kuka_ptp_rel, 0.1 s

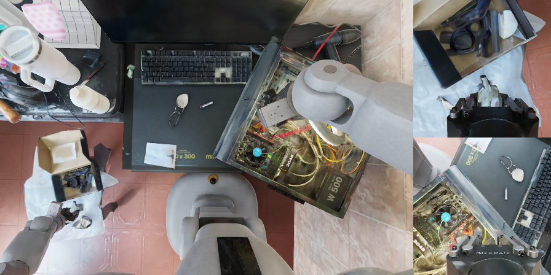R joints -108 -65 70 109 57 -20 -49, 408 -92 283, 6 13 -99, 91 41 11, 23. L joints 98 -25 11 -52 -57 5 16, -1 683 -243, 2 9 -100, -24 -97 -9, 39. Camera 295 74 971, 5 -2 -100, 2 -100 2

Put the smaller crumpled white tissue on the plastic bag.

R: GRIP(23.6)
L: PTP_REL {A1 -1.82, A2 -1.57, A3 0.61, A4 2.87, A5 1.28, A6 -0.46, A7 1.19}
L: GRIP(0.0)
